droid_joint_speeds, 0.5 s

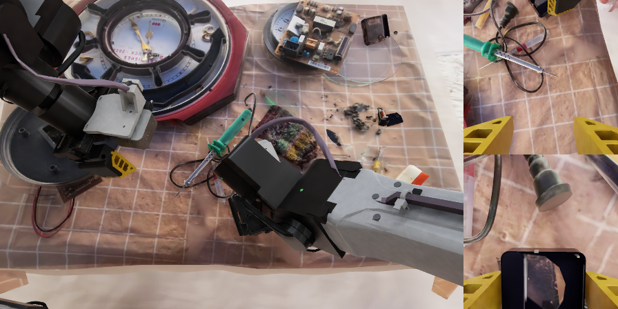R joints 54 95 50 -27 11 30, 219 -31 19, 32 14 -94, 38 -93 -1, 56. L joints -7 91 70 -72 32 94, 255 162 136, -9 -52 -85, -98 18 0, 44. Camera 54 3 556, 43 4 -90, 5 -100 -2

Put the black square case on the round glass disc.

[0.02, -0.14, 0.16, -0.31, 0.05, 0.12, 0.44, 0.00, 0.00, 0.00, 0.00, 0.00, 0.00, 0.54]
